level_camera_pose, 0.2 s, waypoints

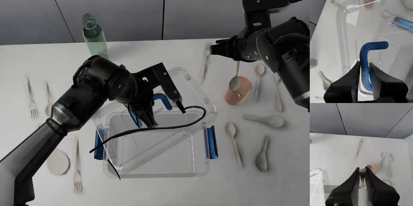R 202 522 375, 1 83 56, 100 -6 7, 10. L -22 599 268, 28 93 22, 49 6 -87, 15. Camera 834, 0 92 40, 100 0 0
R550630344501583556600494507010 L495650317528593522549506413015

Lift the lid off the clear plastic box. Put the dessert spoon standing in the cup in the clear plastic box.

R547628340498582557599494514000 L493641320531590530558507419000
